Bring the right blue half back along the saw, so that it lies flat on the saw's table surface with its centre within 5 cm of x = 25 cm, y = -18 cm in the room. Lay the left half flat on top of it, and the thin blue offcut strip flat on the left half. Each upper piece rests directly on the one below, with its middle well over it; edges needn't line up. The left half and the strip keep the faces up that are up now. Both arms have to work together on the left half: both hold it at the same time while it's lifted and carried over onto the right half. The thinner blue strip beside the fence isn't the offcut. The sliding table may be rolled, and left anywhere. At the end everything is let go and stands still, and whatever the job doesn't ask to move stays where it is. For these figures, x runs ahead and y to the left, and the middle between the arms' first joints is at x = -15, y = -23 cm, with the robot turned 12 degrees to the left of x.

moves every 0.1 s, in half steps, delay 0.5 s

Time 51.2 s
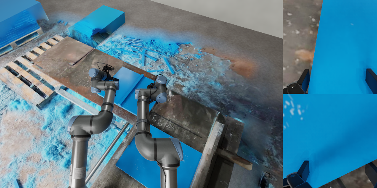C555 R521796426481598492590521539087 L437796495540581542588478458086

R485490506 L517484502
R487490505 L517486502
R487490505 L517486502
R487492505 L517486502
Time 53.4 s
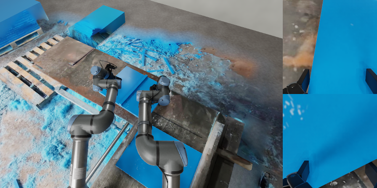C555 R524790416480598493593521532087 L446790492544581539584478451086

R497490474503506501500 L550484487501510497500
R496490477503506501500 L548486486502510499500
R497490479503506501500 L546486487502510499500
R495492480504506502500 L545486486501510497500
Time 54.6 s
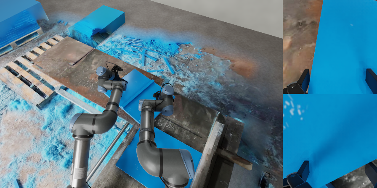C555 R528790399480598496596521519087 L461790485549581533577478440086

R493492476503506501500 L543486482501510497500
R492490475503508501500 L546486480502510499500
R493490476504506502500 L546486480502512499500
R493492476504508502500 L547486482501512497500
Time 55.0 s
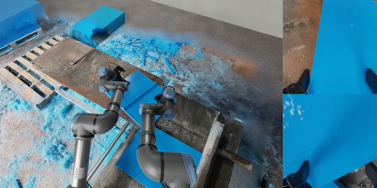C555 R529790393479598497597521514087 L466790482550581530574478436086

R493492476504508502500 L546488480501512497500
R493492476503508501500 L546486480501510497500
R494490478503506501500 L543488482501510497500
R493490481504506500500 L543486482501510497500
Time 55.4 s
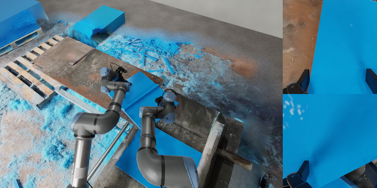C555 R529790387479598498597521509087 L471790479552581528571478433086

R492492479504506500500 L544488479501510497500
R493492476504508500500 L544488477502510499500
R491492477504508502500 L545486478501510497500
R491492477504508502500 L545486478501512497500
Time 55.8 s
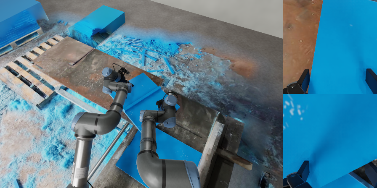C555 R529790381479598499598521504087 L476790476553581525567478429086

R491492477504506502500 L544486479499512498500
R490492476503508501500 L543488478499512498500
R492490479503506501500 L542488480501510497500
R492492479503508501500 L541488479501510497500
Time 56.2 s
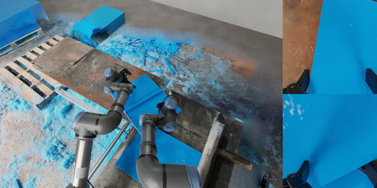C555 R529790376480598500598520499087 L481790473554581523563478426086

R491492480504506500500 L541486479502510499500
R491492477504508500500 L541486476502510499500
R491492480504508500500 L541488476501510497500
R491492480503508501500 L540488477501510497500
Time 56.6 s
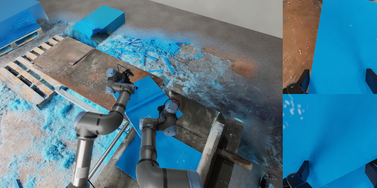C555 R529790371479598501598521494087 L486790470556581519559477423086

R491494480503508501500 L541488476499510498500
R490492478503506501500 L540488474500510500500
R491492480504506500500 L537488476499510498500
R490492483504506500500 L537488476501510497500
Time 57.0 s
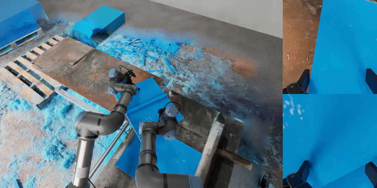C555 R529790364480598503597521489087 L491790466557581517555478419086

R490492483504506500500 L537488476501510497500
R489494481503508501500 L539488475502510499500
R489492481504508502500 L539488475501510497500
R489492481504508502500 L540490474499510498500
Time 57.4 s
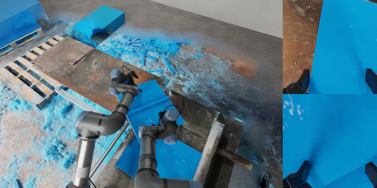C555 R528790359480598503596521484087 L496790463557581513551478417086

R489492481505506501500 L539490472499510498500
R489492481504508500500 L539488472499512498500
R488492484504506500500 L534488475501510497500
R489492485503506501500 L535488477501510497500
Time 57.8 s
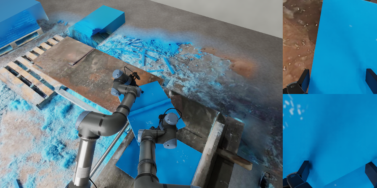C555 R527790354480598505595520478087 L500790459558581511547478414086

R489492485503506501500 L536490474502510499500
R488494484503508501500 L537490472499510498500
R487492482504508500500 L537490472499510498500
R490492483504508500500 L537488472499510498500
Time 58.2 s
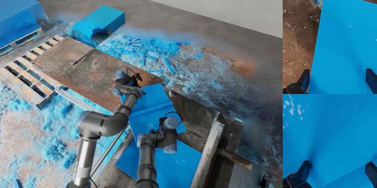C555 R526790349480598506594521474087 L505790456558581507542477412086

R490492483504508500500 L537488472501510497500
R490494483504508500500 L534490471501510497500
R489494485504506500500 L533490474499508498500
R490492487503506501500 L533490474500510500500
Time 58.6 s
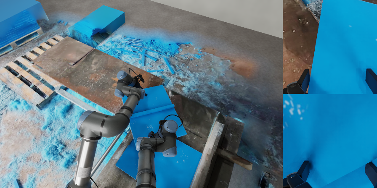C555 R525790345480598506593521469087 L509790452559581505538478410086

R490492487503506501500 L533490474500510500500
R487492486503508501500 L534490471501510497500
R486492485504506500500 L534490471499510498500
R489492485504508500500 L534490471499510498500
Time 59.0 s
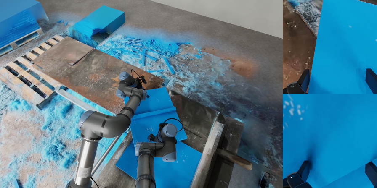C555 R524790339481598508591521464087 L514790447559581501532478408086

R489492485504506500500 L534490471499510498500
R489494485504508500500 L533490469501510497500
R490494487504506500500 L531490473501508497500
R490494487504508500500 L532490472500508500500
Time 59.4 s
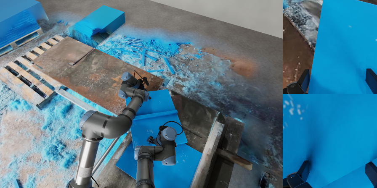C555 R523790335481598508589521460087 L517790444559581499528478407086

R490492490503506501500 L531490473499508498500
R487492486503508501500 L530490469499510498500
R490492487504506500500 L530490469499510498500
R489494485504508500500 L532490468500510500500
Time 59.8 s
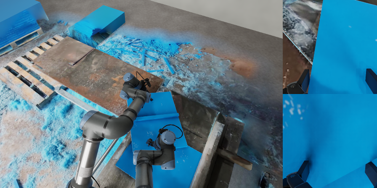C555 R521790330482598510587521455087 L522790439559581495523478405086

R490494487504506500500 L531492470500510500500
R488494488503508501500 L530492469499510498500
R490492490504506500500 L530492471499508498500
R491492489504508500500 L527490471499508498500
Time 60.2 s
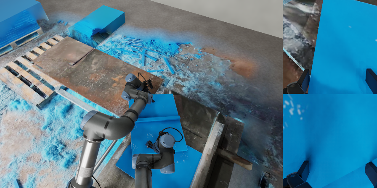C555 R520789326482598510584521451087 L526790435559581492518477404086

R491492489504506500500 L529492470499508498500
R491494489503508501500 L528492468499510498500
R488494488502506499500 L529492467499510498500
R488494488503508498500 L529490467500510500500
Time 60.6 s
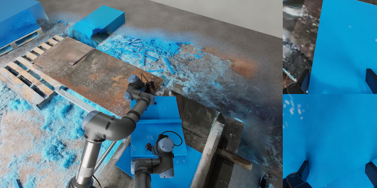C555 R518790322483598511582521447087 L530790430558581489513477403086

R488494488504508500500 L529490467500510500500
R491494489504508500500 L528492468499508498500
R492492491504506500500 L525492472499508498500
R491492492504506500500 L525492472499508498500
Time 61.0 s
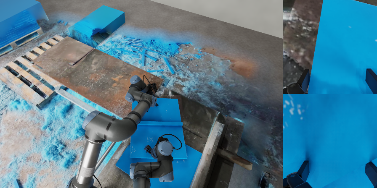C555 R517789319483598512580521443087 L533790426558581487509477403086

R491494492504506500500 L526492469500510500500
R490494490503508501500 L525492467500508500500
R491494489502508499500 L527492466499508498500
R491494489503508498500 L527492466499508498500
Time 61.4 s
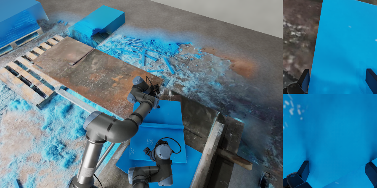C555 R515789315484598513576521439087 L537790421557581484504477403086

R491494489503506498500 L527494466499510498500
R491494489504506500500 L527492466500510500500
R492494493503506501500 L524492470500508500500
R492496491503508501500 L523492468499508498500
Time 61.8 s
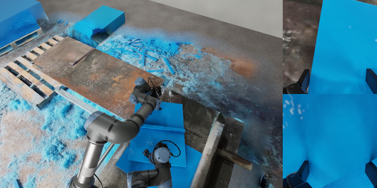C555 R513789311484598514573521435087 L541789417556581481500478403086

R492494493504508500500 L521492469499508498500
R491494489503508498500 L524494465499510498500
R491494492503506498500 L525492467500508500500
R492496491502508499500 L524494465500508500500
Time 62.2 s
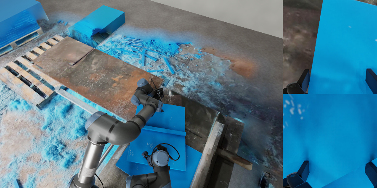C555 R512789308485598515570521432087 L545789412555581478494478403086

R492496491503508501500 L524494465498508501500
R492494491503508501500 L524494465497510499500
R492494491503506498500 L521494469497508499500
R493496492503506498500 L521492469499508498500
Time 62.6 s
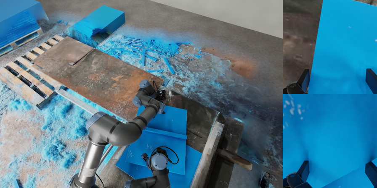C555 R510789305486598516567521429087 L548789408554581476490478403086

R492496491503506498500 L520492467500508500500
R494496490503508501500 L522492466500510500500
R492494491502508499500 L521492465500508500500
R494496490502508499500 L521494465499508498500
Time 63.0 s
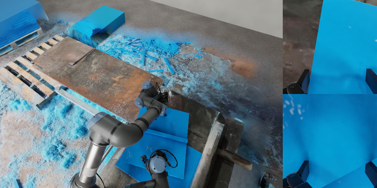C555 R509789302487598516563521426087 L551790402553581473485477404086

R492496491502508499500 L521494465499508498500
R495496491504508500500 L521494465499508498500
R495498491502506499500 L519492468500508500500
R495498491503506498500 L519494468500508500500
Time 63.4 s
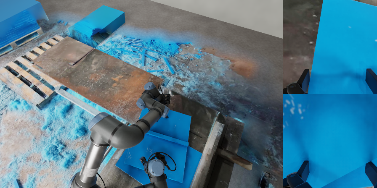C555 R507789299487598517560521423087 L554789398551581471481477404086

R493498492502506499500 L519496468500508500500
R493500492502508499500 L519498466499508498500
R495500491502508499500 L519496466499508498500
R495502491503508498500 L520496463497508499500
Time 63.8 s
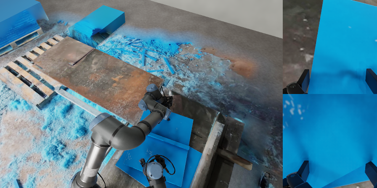C555 R506789296488598518556521420087 L557789392550581469476478405086

R494500490503508498500 L520496463498508501500
R495502491502508499500 L518498464500508500500
R495500491502506499500 L518498467500508500500
R496502493502506499500 L516498468499508498500
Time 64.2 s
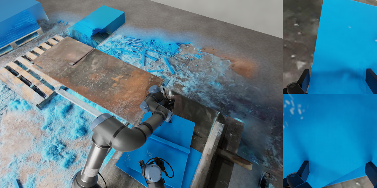C555 R504790294489598518552521417087 L560790387549581466472478407086

R494502494502506499500 L516500468497508499500
R496504493502508499500 L516500468499508498500
R497504495502506499500 L514500469500506500500
R497504495503506498500 L513500471500506500500
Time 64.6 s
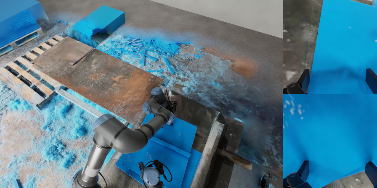C555 R503790291490598518548521415087 L563791382547581464468478408086

R498504497 L511500475
R499502498503504498500 L511500475498506501500
R499502498502504499500 L510500478
R500502500 L509498479498506501500
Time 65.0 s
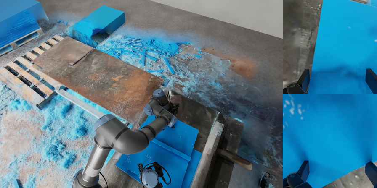C555 R501791289490598519545521413087 L566792377546580462464478409086

R500502500502504499500 L508498482
R502500499 L506498483
R501500502502504499500 L507498484499502498500
R503500501 L507498484
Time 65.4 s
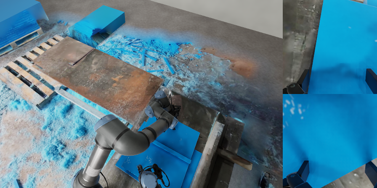C555 R500792287491598519543521412087 L567792374544581461461478411086

R501500502 L507496484499504498500
L505496488
R502502503 L502498492
R504504507 L503500494
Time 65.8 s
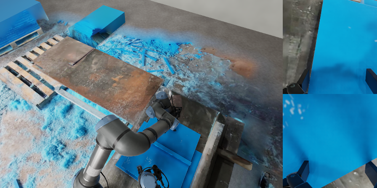C555 R500793286491598519541521411087 L568793372543581460460477411086

R504506507 L503502494
R503504505 L503504494
R503504505 L501506495
R503504505 L501506495
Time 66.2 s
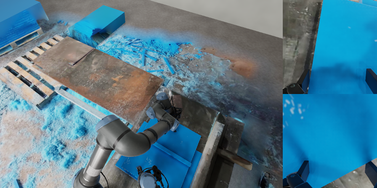C555 R500793286491598519541521411087 L569793370543580459459478412086

R504504507 L501504495
R503504505 L500504493
R503504505 L500504493
R503504505 L500506493
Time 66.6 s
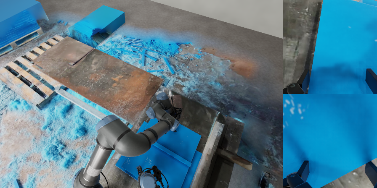C555 R500794286491598519541521411087 L569794370544580460459478412086

R504502507 L501506495
R503502505 L501506495
R501502506 L501506495
R501502506 L501504495
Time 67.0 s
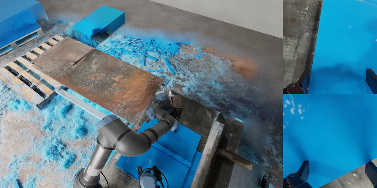C555 R500795286491598519541521411087 L569795370544580460459478412086

R503500505 L501502495
R503500505 L501500495
R503498505 L500498493
R503500505 L500498493
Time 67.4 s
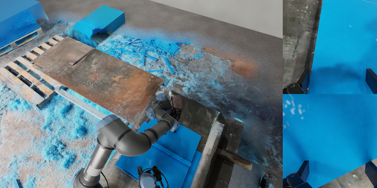C555 R500796286491598519541521411087 L569796370544580459459478412086

R503498505 L500498493
R504498507 L501498495
R504496507 L501498495
R504496507 L501498495
R501496506 L500498493
R501496506 L500498493
R501496506 L500498493
R502498508 L501498495
R502498508 L501498495
R503500505 L501502495
R502504503 L501508497
R501506502502502499500 L501506497
R501504502499502498500 L501502497500500500500
R499500498 L504496502
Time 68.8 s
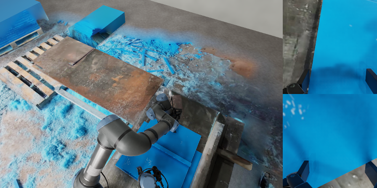C555 R500797286491598519541521411087 L569796370544580460459478412086

R498500492 L507496508
R494486490 L510480513
R494474485 L510466513
R494438490 L509432516
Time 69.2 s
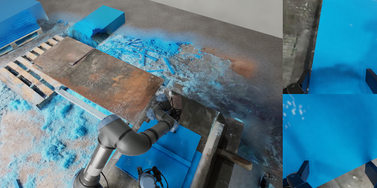C555 R500798286491598519540521411087 L569798370543580459459477412086

R495414491 L511406519
R498394497 L512388521
R499394498 L512388521
R500408500 L510404517
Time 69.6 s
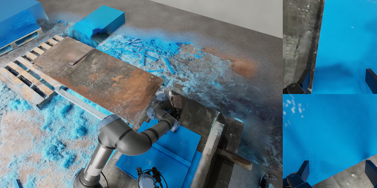C555 R499795284492598519540520411087 L570796372543580459459477412086

R500424500 L509420516
R502462499 L505454509
R500484500 L501476506
L499494503
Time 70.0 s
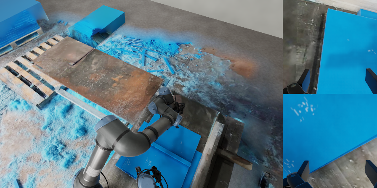C555 R498781283492598519540520411087 L572781374543580459459477412086

L499494503
L500494500
hold
hold
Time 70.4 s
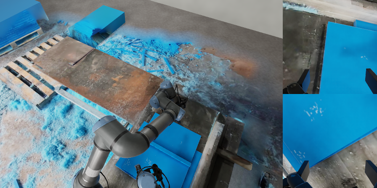C555 R498769283492598519540521411087 L573769377543580459459477412086

hold
hold
hold
hold
